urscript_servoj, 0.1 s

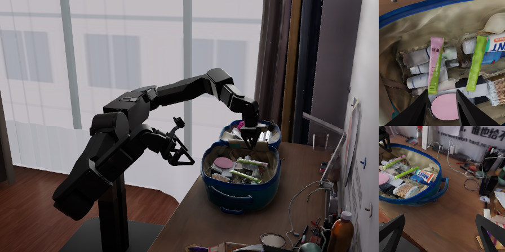R joints -11 69 -25 -122 -88 -1 74, 472 -352 269, 74 40 -54, 48 -88 1, 99. L joints 105 -14 -103 76 117 48 -72, 656 38 165, 10 -7 -99, -20 -98 5, 38. Torso joints 160. Base. Camera 783 -1544 827, -23 91 -34, 97 25 0
servoj([-0.1895, 1.1969, -0.4282, -2.1368, -1.5435, -0.0110, 1.2829]) # right
rq_move(2) # right
servoj([1.8272, -0.2384, -1.8019, 1.3256, 2.0338, 0.8327, -1.2560]) # left
rq_move(159) # left
set_torso([0.160])
set_base([0.000, 0.000, 0.0000])

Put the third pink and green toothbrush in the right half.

rq_move(3) # right
servoj([1.8314, -0.3245, -1.7814, 1.4144, 2.0070, 0.8574, -1.2629]) # left
rq_move(156) # left
set_base([0.000, 0.000, -0.0005])
